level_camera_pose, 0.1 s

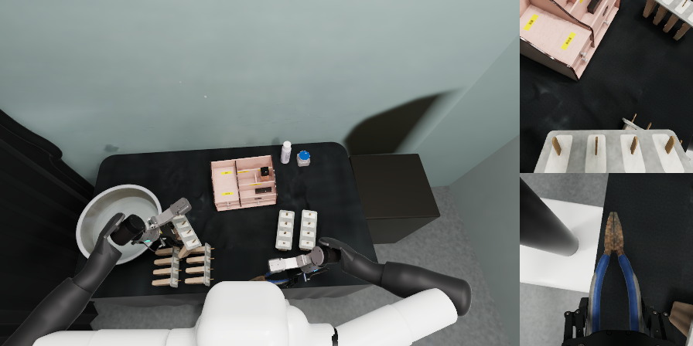R 89 1126 164, -46 88 -9, -18 1 98, 65. L -303 1023 288, 31 93 21, 56 0 -83, 62. Camera 1227, 0 88 47, 100 0 0
R522782291454588491482501598065 L424756322531593521556500417062

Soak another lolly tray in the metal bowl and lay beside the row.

R522781291454588491482501598054 L432755320530594518550500414021
